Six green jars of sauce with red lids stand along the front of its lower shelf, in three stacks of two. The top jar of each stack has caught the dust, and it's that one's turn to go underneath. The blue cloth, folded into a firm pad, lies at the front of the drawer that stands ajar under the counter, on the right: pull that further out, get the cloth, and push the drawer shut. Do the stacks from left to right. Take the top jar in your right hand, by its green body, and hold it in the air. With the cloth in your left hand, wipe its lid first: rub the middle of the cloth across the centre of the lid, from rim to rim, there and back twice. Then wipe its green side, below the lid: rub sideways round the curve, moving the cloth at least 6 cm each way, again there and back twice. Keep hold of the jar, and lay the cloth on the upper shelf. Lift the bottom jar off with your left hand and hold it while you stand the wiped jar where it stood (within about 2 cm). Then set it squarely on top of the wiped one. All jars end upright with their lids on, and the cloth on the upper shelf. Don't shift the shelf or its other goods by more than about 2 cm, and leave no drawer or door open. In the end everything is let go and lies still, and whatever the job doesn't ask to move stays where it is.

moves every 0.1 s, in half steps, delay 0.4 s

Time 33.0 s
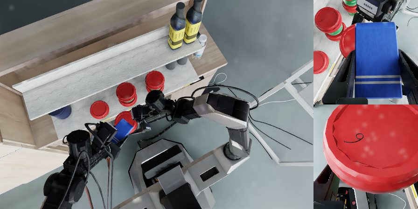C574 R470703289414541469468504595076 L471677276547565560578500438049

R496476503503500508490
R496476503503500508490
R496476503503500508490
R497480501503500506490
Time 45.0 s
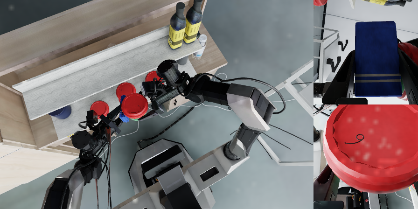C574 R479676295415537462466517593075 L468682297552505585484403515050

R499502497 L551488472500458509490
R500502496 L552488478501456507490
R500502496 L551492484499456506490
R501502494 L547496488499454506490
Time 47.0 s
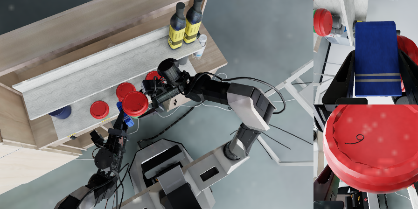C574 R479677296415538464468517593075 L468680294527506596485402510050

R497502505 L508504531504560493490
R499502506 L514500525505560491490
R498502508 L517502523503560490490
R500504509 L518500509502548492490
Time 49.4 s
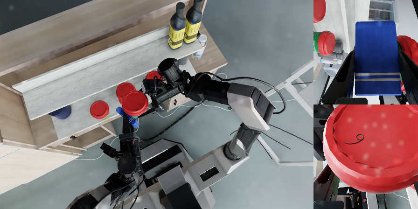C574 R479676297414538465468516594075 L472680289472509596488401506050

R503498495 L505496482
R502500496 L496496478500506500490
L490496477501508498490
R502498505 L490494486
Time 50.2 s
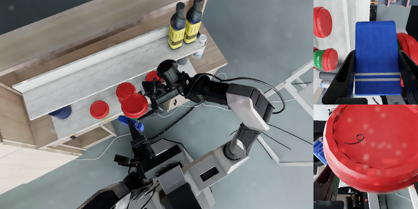C574 R479677295415538463467517593075 L474680283454509588491401506050

L481496493495506506490
L465492484490510515490
L431484482479516527490
L408484490471522539490
R499516502501512498490 L387482509464524547490
R501530503503522499490 L386484524462526550490
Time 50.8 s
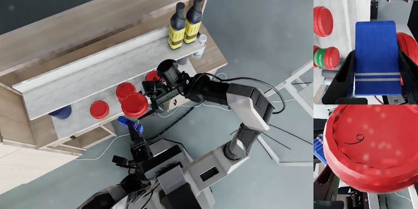C574 R479677295415538463467517593075 L472679281459510590496401509050

R502562505506544497490 L383492538462526552490
R504582500508556497490 L385494548462526552490
R508598497509564496490 L384506566463524553490
R508608493509568496490 L386514580463524553490
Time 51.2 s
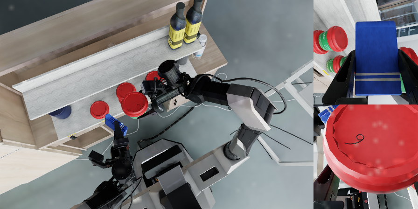C574 R478679298412538471475515596075 L456678283474522594533410530050

R505612494509570496490 L393530597462524550490
R504622488508570493490 L399542607462524548490
R501624489506564492490 L402544614462524548490
R498622486507558490490 L404546615462524548490
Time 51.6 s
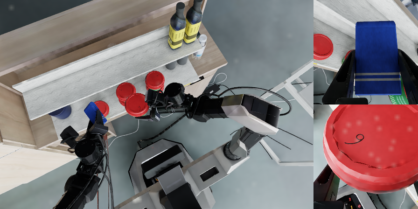C574 R479695302410539518523508597075 L437679295484539591571441537050

R499600488506544489490 L418544601470520541490
R498578487505530491490 L429544589473518534490
R498540495502516496490 L456544554484510521490
R499518497501506498490 L477540526495504509490
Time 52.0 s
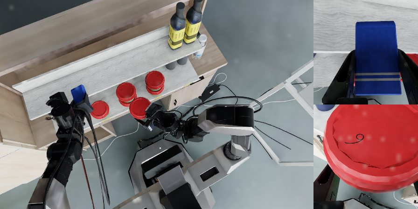C574 R481713303430537561566503575075 L420687315485557581593481531050

R503504499 L492538503
L495530502
L494518499
L495508497
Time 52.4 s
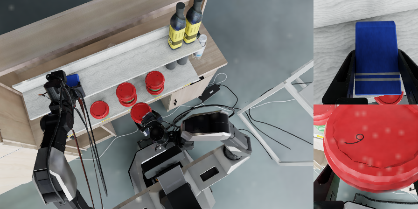C574 R480722302439539569575499567075 L411697327482565574597500524050

L495502497
L495504497
L496504498
L496504498
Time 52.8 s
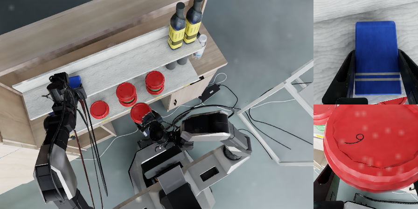C574 R481722302439539569575499566075 L411699327482564575597500524050

L496502498
L496502498
hold
hold
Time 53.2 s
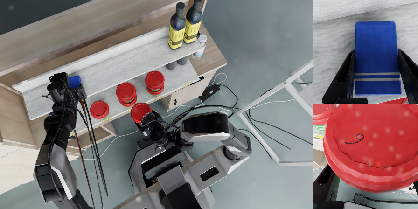C574 R481722302440539570575499566075 L411699327482563575597500524050

hold
L500500500498500499540
L500500500500498500540
L499498502501498498540
L501496503503500499529
L502498501500500500515
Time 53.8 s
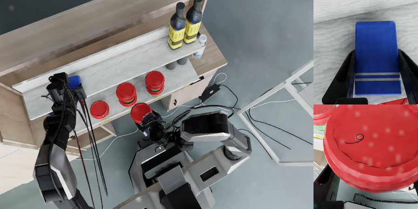C574 R481722302440539570575499566075 L411700327482564574597500524058

L502498501500500500506
hold
hold
hold
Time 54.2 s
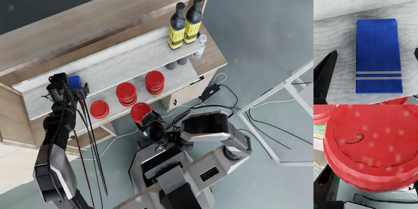C574 R481722302440539570575499566075 L410700327481564574597500524105

L504484488
L505468478
L516456452503506499500
L524448432507510499500
L544474399512522499500
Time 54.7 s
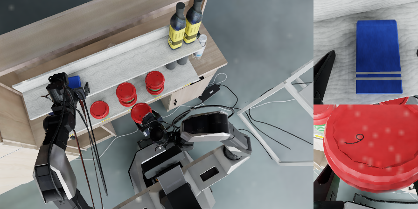C574 R481722302440539570575499566075 L411699326481565574597500524105

L558502379516530499500
L560542367516538499500
L559560366519546499500
L529604405519548499500
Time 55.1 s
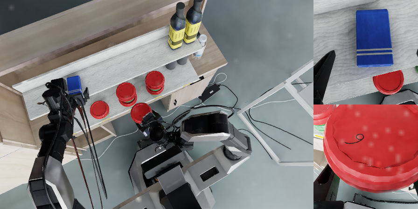C574 R481722302440539570575499566075 L415691316488560579599498517105

L505636444522550498500
L475664487513538498500
L464668513506532497500
L474648525504520497500
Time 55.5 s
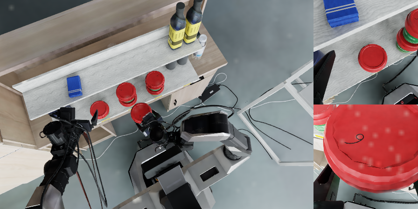C574 R481722302440539570575499566075 L427698296515546588599499484105

L484636526501510498500
L500600518
L504570513
L505532507
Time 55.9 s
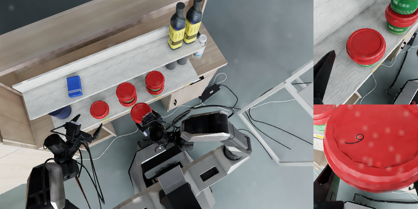C574 R481722302440539570575499566075 L422727297536538585592500461105

L504512505
hold
hold
hold
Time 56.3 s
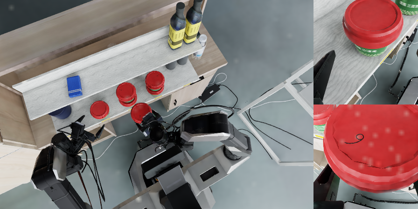C574 R481722302440539570575499566075 L422742299538538584591499459105

hold
L506510514
L510524528
L517534541
L520538544
L519528541
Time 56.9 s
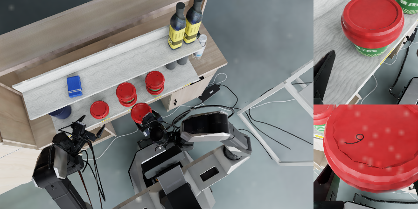C574 R481722302440539570575499566075 L422742300537538585591500459105

L519522537
L517518532
L518516530
L511512517
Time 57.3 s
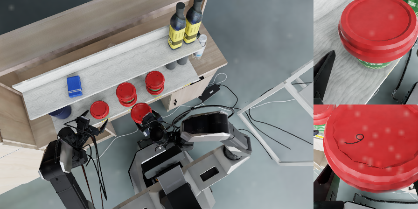C574 R481722302440539570575499566075 L425747308538537585591501459105

L505506507
hold
L498504499
L499504497
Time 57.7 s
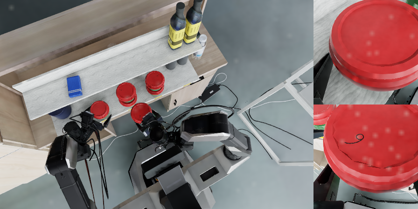C574 R481722302440539570575499566075 L428749314538537585591501459105

L499504497
L499504497
L498502499500500500460
L500502500500500500460
L500500500500500500466
L500500500500500500483
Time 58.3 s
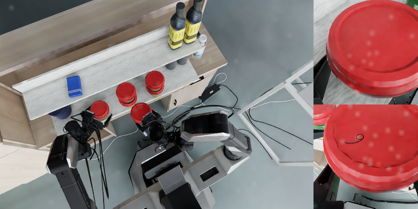C574 R481722302440539570575499566075 L428750314538537585591501459099

L500500500500500500483
L500500500500500500483
hold
hold
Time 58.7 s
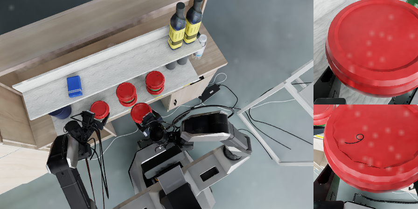C574 R481722302440539570575499566075 L428750314538537585591500459076

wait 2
L500486500
L500472500
R484508496 L501464476
R468516492 L502452454
R434532484 L499440420506500501490
R413546477 L491434396510500503490
R391560470 L471432383508500502490
R383568468 L456434385
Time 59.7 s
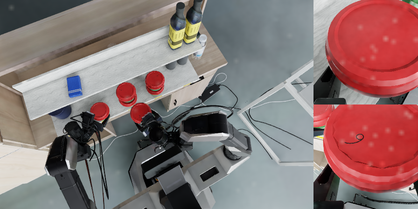C574 R478723301440538570576500565075 L430749308539541582591496459076

R379570473 L427424401507496504490
R381570478 L413420412507496504490
R393560507 L408424425507496504490
R406552532 L411428433507496504490
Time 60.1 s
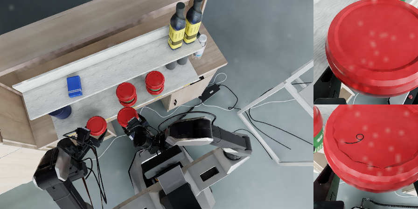C574 R459731297440538570576500565075 L426739287541540582590496457076

R427540559 L432442453506496505490
R441528578 L449454469504496505490
R453524581 L475470487505500503490
R457520574 L489480499
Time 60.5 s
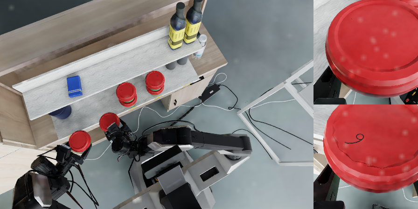C574 R438740295439538569575499566075 L412728270541539583590496457076

R472528549 L496486503505502503490
R487534525 L496488503
R495536504 L496488503505500503490
R495530497 L498492504
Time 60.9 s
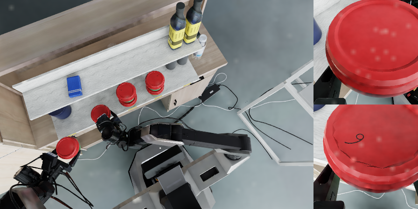C574 R428744309440538570576499565075 L406724266539539583591497459076

R496514498 L500494500
R499514497
R501514498
R501514498
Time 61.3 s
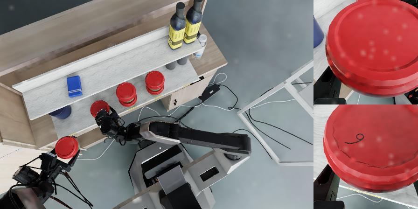C574 R427749313441538571577500564075 L405722266538538584591499459076

R501512498
R501514498
R501512498
R501510498
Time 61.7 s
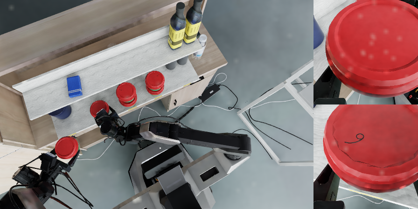C574 R427749313440537571577500564075 L405722266538538584591499459076

R501508498
R501506498
R501504498
R500504500
hold
R500502500500500500531
R501504498501500498531
R502502501501502498524
R501498503500502500505
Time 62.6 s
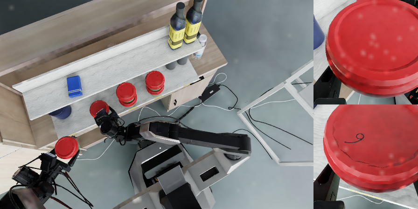C574 R426749313440537571576500565075 L405722266538538584591499459076

R501494503
R501494503
R500496500
R512492486
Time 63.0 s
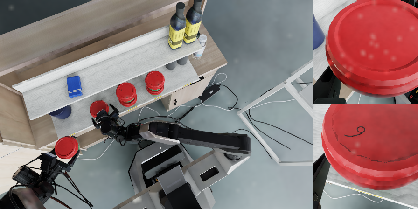C574 R426750313440538570576500566105 L405722266538538584591499459076

R526488471
R543476448 L516502513500496500490
R550464434 L530502525500490500490
R563452431 L565504548502484501490
R569444437 L591506563500478500490
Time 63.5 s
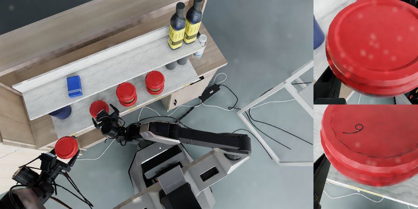C574 R429751311440539570576499565105 L405722266538538584591499459076

R593428469 L615508578500474500490
R609412498 L626510584500474500490
R618400525 L602510594502484501490
R616396545 L573510601503490499490
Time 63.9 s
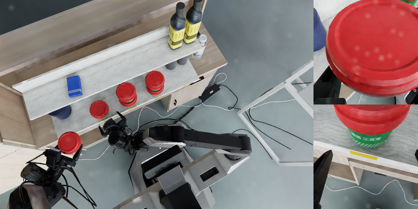C574 R441746299440539570576499565105 L411722275523538589597499475076

R593414576 L531508604503492499490
R571434598 L506508600
R546456594 L491508595
R532474573 L484508591
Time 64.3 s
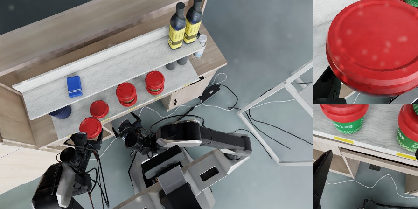C574 R464730302440539569575498566105 L430725294508539592600499491076

R515486537 L486518561
R507494513 L492526532
L496530512
L499526506
